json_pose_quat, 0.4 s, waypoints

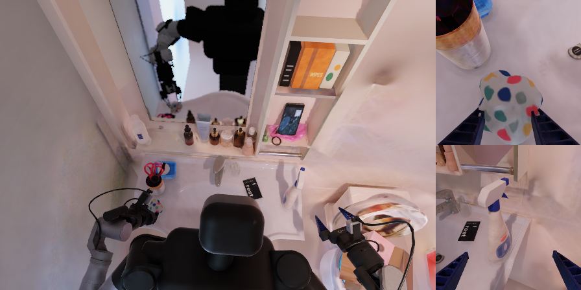R 241 -414 235, 88 38 -29, 39 -92 -1, 103. L 258 311 63, 57 -28 -77, -45 -90 0, 52. Camera -112 0 1238, 53 3 -85, 8 -100 1
{"right": {"position": [0.241, -0.414, 0.235], "rotation": [0.124, -0.787, -0.156, -0.584], "gripper": 0.103}, "left": {"position": [0.258, 0.311, 0.063], "rotation": [0.078, 0.915, -0.215, 0.331], "gripper": 0.052}}

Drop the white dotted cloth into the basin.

{"left": {"position": [0.293, 0.238, 0.060], "rotation": [0.103, 0.907, -0.233, 0.334], "gripper": 0.030}}
